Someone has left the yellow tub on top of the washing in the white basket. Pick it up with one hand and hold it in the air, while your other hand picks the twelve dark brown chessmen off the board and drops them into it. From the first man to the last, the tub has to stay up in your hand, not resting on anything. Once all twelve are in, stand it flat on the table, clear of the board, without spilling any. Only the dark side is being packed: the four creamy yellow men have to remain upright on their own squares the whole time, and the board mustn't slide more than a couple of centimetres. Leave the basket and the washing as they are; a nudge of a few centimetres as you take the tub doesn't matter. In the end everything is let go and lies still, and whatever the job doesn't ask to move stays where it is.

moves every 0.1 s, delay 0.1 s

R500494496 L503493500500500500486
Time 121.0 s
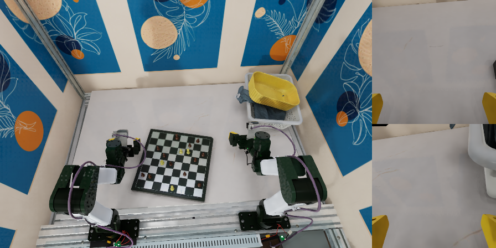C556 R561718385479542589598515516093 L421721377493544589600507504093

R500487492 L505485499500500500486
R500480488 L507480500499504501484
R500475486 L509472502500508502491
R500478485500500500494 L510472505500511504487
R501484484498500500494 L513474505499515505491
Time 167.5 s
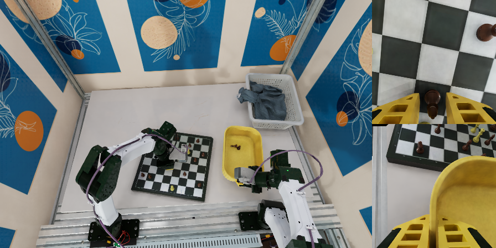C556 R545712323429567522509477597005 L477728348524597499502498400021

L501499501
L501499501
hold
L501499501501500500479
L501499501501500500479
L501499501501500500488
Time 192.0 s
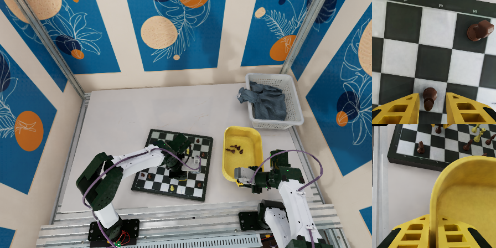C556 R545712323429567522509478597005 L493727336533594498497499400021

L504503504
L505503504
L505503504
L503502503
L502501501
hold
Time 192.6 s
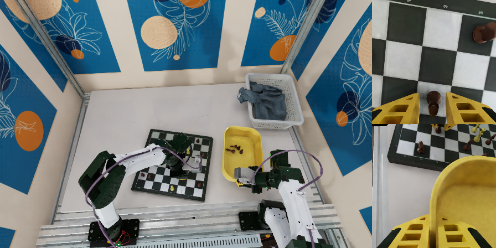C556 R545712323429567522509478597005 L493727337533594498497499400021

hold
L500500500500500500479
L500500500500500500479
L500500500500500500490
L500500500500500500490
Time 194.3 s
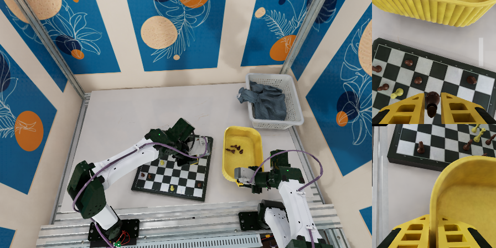C556 R545712323429567522509478597005 L506697343551585514513508401012

L526495511498486496490
L531495514499485495490
L531492514501487495490
L537489517503487493490
L540487519503486491490
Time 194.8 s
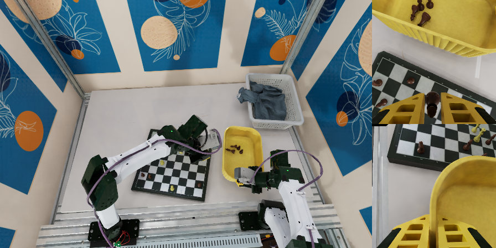C556 R545712323429567522509478597005 L516696346552584516525503403012

L535487518504487491490
L537488518504486491490
L538488518504486491490
L546488522504485489490
L548490522504484489490
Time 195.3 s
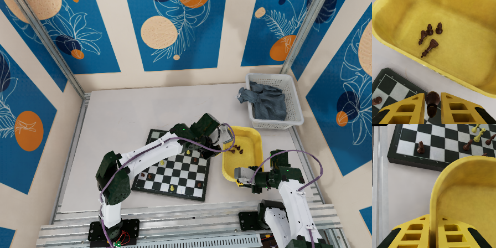C556 R545712323429567522509478597005 L529694351554581523536502407012

L547495522503484489490
L547499522503484489490
L535498518504486490490
L530501516504489492490
L527500514504492494490
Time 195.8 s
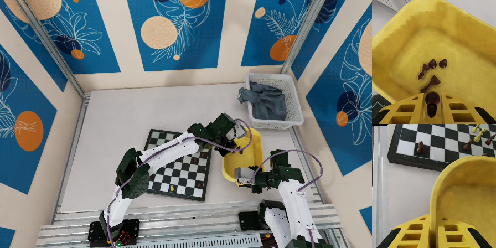C556 R545712323429567522509478597005 L543699357556577529547499412012

L529499515505494493490
L525501512504495494490
L520503509504495495490
L519500508504495495490
L518498507504495495490
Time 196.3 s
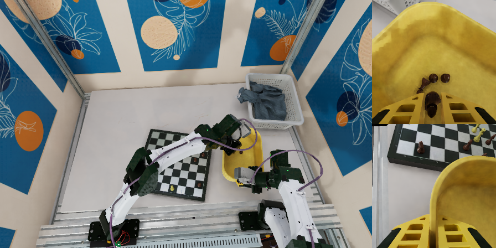C556 R545712323429567522509478597005 L549703361556577531549499413012

L518496507505496495490
L517497507504496495490
L517498507504496495490
L516498507504496495490
L514497506504496495490
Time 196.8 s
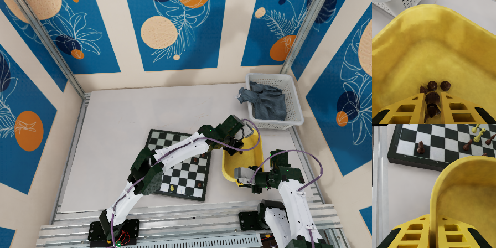C556 R545712323429567522509478597005 L552704362557576531549499413012

L512494505504496495490
L512492505504496495490
L511491505504496495490
L511492504504496495490
L510493504504496496490
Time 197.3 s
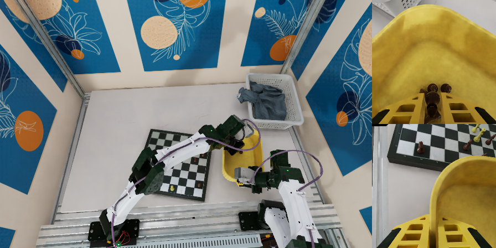C556 R545712323429567522509478597005 L553705362557576532550499413012

L509494503504497496490
L506496503503497497490
L503497503502498498490
L500500503
L499502501
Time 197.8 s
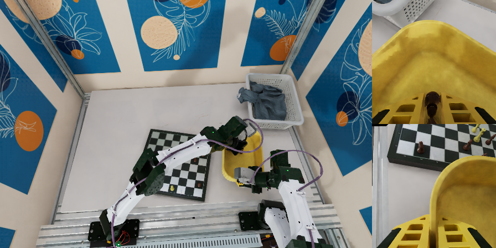C556 R545712323429567522509478597005 L555703363559572536552500415012

L498503500
L498503500
L498503499
L498503500
L498503500
L498503499
L498503499
L498503499
L492498501498499502520
L486492502497499502520
L479487503496497504515
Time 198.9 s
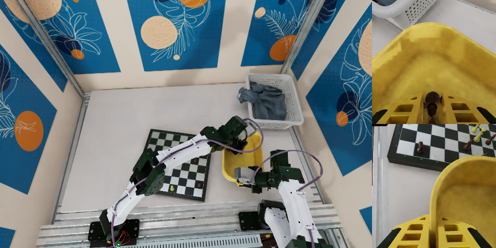C556 R545712323429567522509478597005 L555703363559572536552501415022

L473481505494494505500
L467474508493492505500
L464465510494491504500
L460464510493490504500
L454466508492489505500
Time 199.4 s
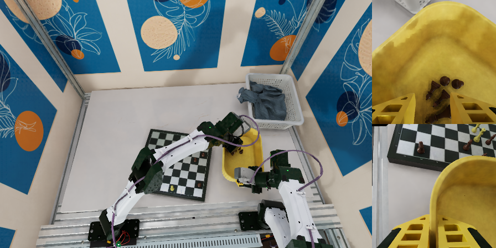C556 R545712323429567522509478597005 L547703365550579534558498418030

L448467508491488506500
L442470508491487507500
L446473506492489507500
L447474505492489506500
L448474503492489506500
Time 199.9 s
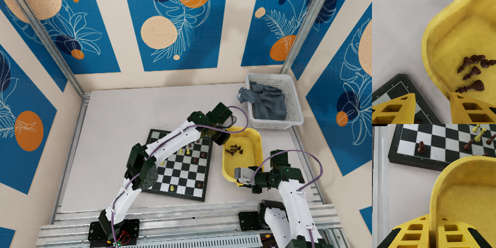C556 R545712323429567522509478597005 L531703370537588530569496428030

L452473502493490505500
L451477503493489505500
L451481503493488505500
L450486503492488506500
L459486499494491504500
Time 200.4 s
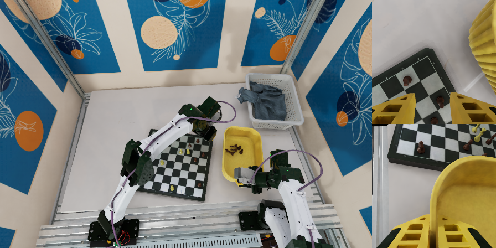C556 R545712323429567522509478597005 L517705374526593525578495438030

L462497496493491505500
L466503494493491505500
L469504494493491505500
L475496496496493503500
L479495497498495502500
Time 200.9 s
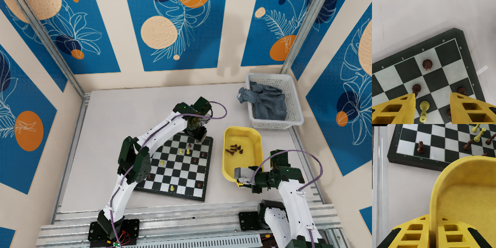C556 R545712323429567522509478597005 L506712375516597518585495447030

L482497496
L485495497
L488489501503499498500
L491482504505499496500
L492479505505499496500
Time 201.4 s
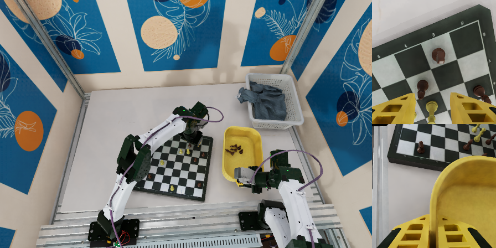C556 R545712323429567522509478597005 L502720373512598514586497449030

L493479504505499496500
L493481503504500496500
L492483502504500497500
L493482502503500497500
L495478502504500497500
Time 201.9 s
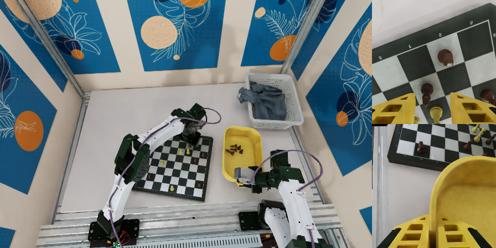C556 R545712323429567522509478597005 L500723374513598515586496450030

L496476502504500497500
L495476501503501497500
L495475500503501498500
L494475500503501498500
L494475500503501498500
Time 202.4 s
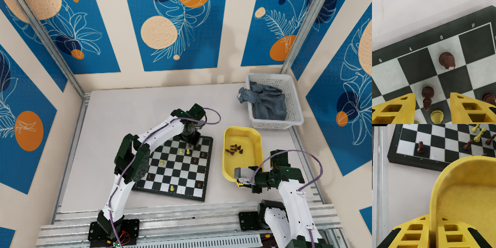C556 R545712323429567522509478597005 L501723374514598516587496450030

L494478499
L495485498
L496496496
L497505495497500502500
L497507496497500502500
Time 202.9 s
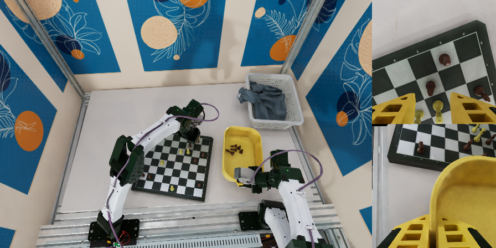C556 R545712323429567522509478597005 L500715375517596521586495449030

L498506497
L499506498
L500505500
L501505500
L501504501
L501504501
L501504501
L501504501
L500504501
L500504501
L500504501
L501503500
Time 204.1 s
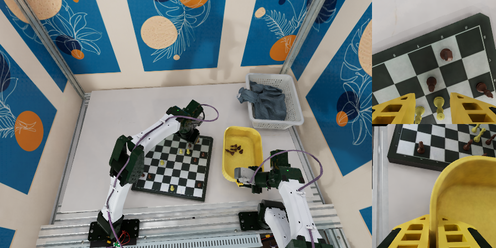C556 R545712323429567522509478597005 L499716374516597519586496449030

L501502500
hold
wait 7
L500511499498500502500
L498524498496500504500
L498532497494500505500
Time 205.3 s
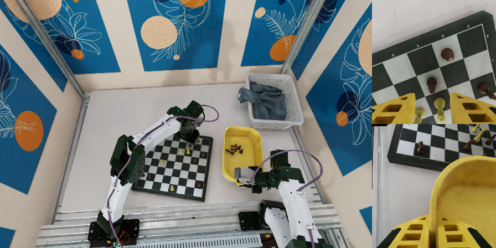C556 R545712323429567522509478597005 L499718374515597517586496450030

L499534498494500506500
L500522499496500504491
L501508501499500501491
L502497501501500499495
L503494502
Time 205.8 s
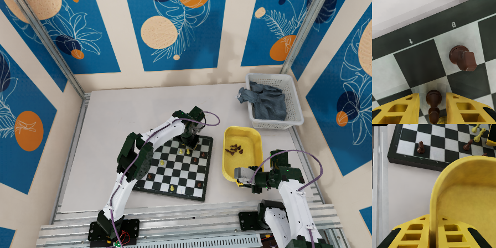C556 R545712323429567522509478597005 L498729373509599510586498450022

L503494502
L502494502
L502494502
L502494502
L502494501
L502494501
L502494501
L501494501501500499479
L501495500501500499479
L500496500501500500488
L500497500500500500488
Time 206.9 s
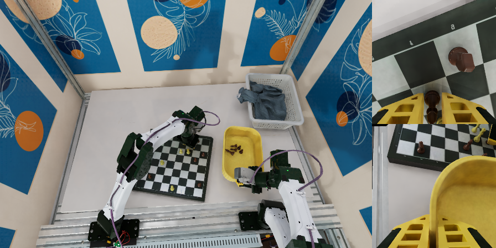C556 R545712323429567522509478597005 L498729374509599511586498450013

L500497500500500500488
L501477500504500496490
L502460500507500493490
L505440499511504490490
L507432496512509489490
L517439493512513490490
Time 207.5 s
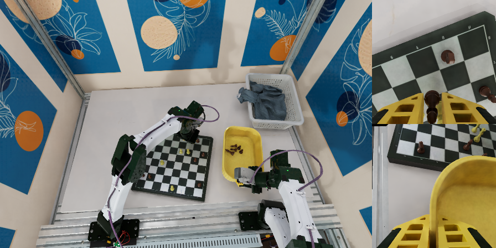C556 R545712323429567522509478597005 L499715375517597520586496449013

L528449490511516491490
L540465487509517492490
L545474484508517492490
L544480484508516492490
L546486488509515492490
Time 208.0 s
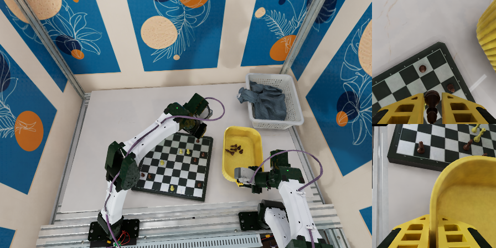C556 R545712323429567522509478597005 L512696371532590530575495435013

L550488492510514490490
L551490495510513490490
L553495495510513490490
L556501496510513490490
L552509497509512492490
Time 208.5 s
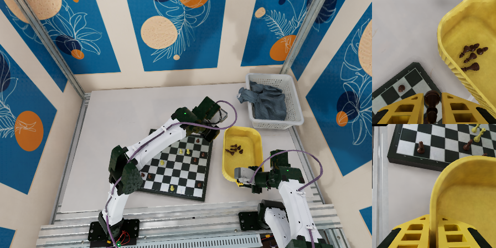C556 R545712323429567522509478597005 L525689367544583535566496425013

L553518497508512492490
L553522497508512492490
L553527497508510493490
L550531497506509495490
L542532498505507497490
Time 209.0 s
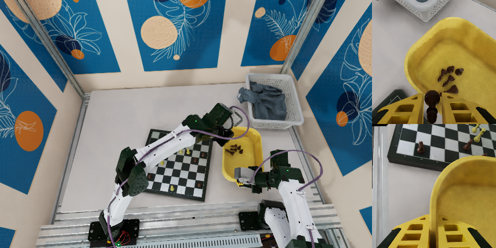C556 R545712323429567522509478597005 L540689364555575537557499418013

L534532501504505498490
L529526503503503497490
L526523504503502497490
L525523503503502498490
L523524502502502499490
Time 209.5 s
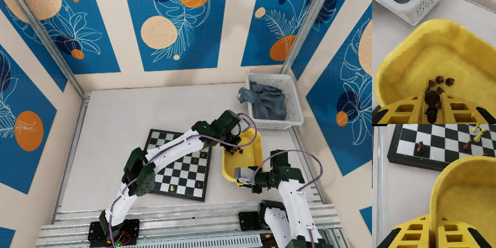C556 R545712323429567522509478597005 L548696363557574535553499415013

L522523502
L520523503
L519523503
L519524503
L517523503
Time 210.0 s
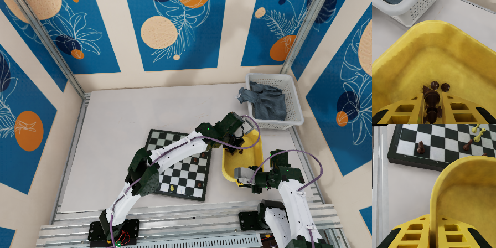C556 R545712323429567522509478597005 L551698362558574534552499415013

L515521504
L513519504
L513518505
L513518505
L513518505
L510517503
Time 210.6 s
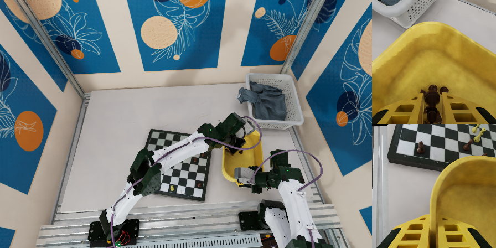C556 R545712323429567522509478597005 L553700363558574535552499415013

L506511501
L503503501
L501498501
hold
hold
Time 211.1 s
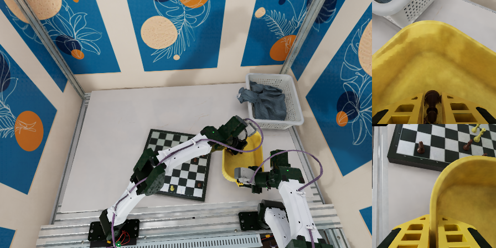C556 R545712323429567522509478597005 L556703363559573536552500414013

L498501500
L498502500
L498502500
L498502500
L498502500
L498502499
L498501500
L490495499499497500518
L482488498499495501518
L470480497498490501515
L463460498498485498500
L463455498498484498500
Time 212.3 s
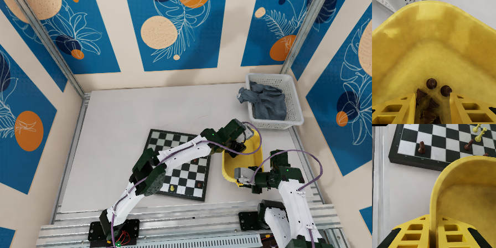C556 R545712323429567521509479597005 L552707361554576535554500416029

L459458500498482498500
L453468499496481499500
L458480499496484501500
L455484500496483501500
L453484501496482500500
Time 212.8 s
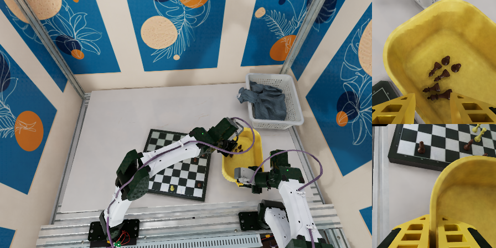C556 R545712323429567521509478597005 L540698360548577542568498427030

L444488499495479501500
L443485500496478500500
L457484501498483499500
L459491501498483499500
L458499500497482500500
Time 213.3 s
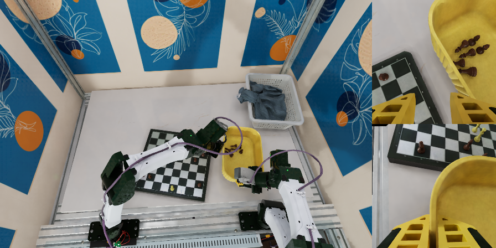C556 R545712323429567522509478597005 L525698358537580547581497441030

L455511499496480501500
L457513501497478500500
L469505503499483498500
L478504504501485497500
L484502506502488495500
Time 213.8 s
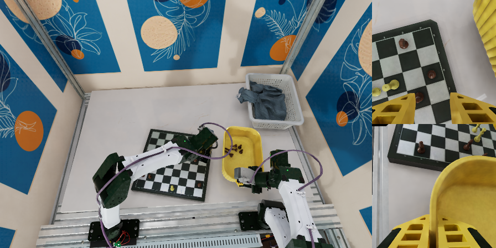C556 R545712323429567522509478597005 L512709356523585547590499457030

L485503506502489495500
L488498506502491495500
L491494507503493495500
L493493506504495495500
L492495505503496496500
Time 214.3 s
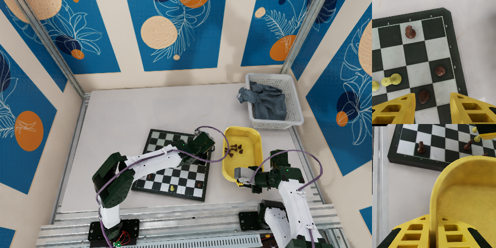C556 R545712323429567522509478597005 L508716355521586547593497464030

L492494505503496497500
L493492506503496496500
L493492506503496496500
L492494505503496497500
L493493505503496497500
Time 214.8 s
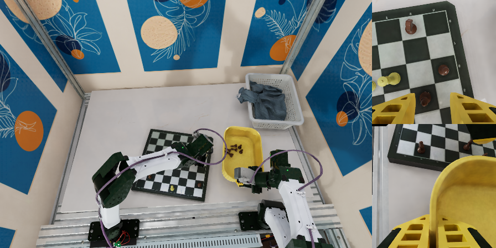C556 R545712323429567522509478597005 L507719355521585548593497465030

L494490505503496497500
L494488505503496497500
L494487505503496497500
L494488505502497497500
L493488504502497498500
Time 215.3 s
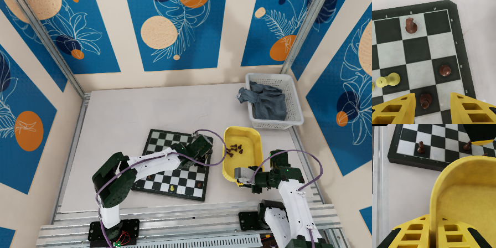C556 R545712323429567522509478597005 L507720355521585549594497465030

L493487504502497498500
L495488504502497498500
L496491502
L497496501
L498501500
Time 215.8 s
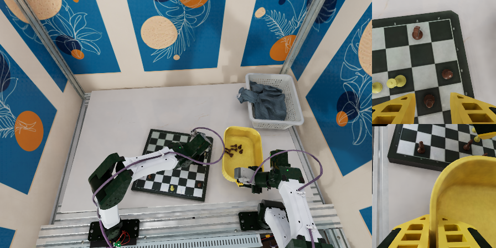C556 R545712323429567522509478597005 L506716357522583551594495467030

L498502499
L499502499
L499502499
L499502499
L499502499
L499502499
L499502499
L499502499
L499502499
L498514497497500504500
L497526496496500506500
L498535496495500508500
L498543497494500510500
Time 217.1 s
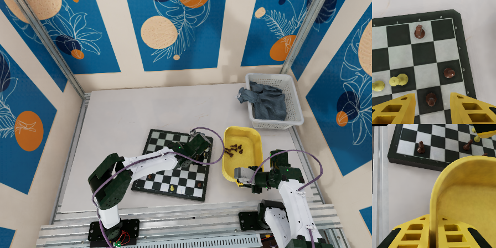C556 R545712323429567522509478597005 L505717356521584551595496468030

L499538497494500508491
L500525497496501505491
L502513498498501502495
L502509499
L502509499
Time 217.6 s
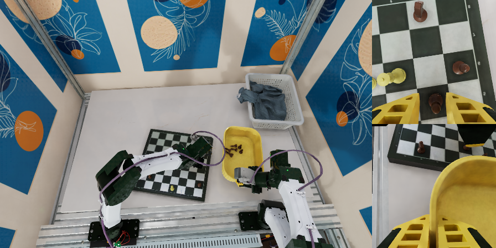C556 R545712323429567522509478597005 L504725356515587547595501468022

L502509499
L503509499
L503508499
L503505499
L504500500
L504498500
L504498500500501499479
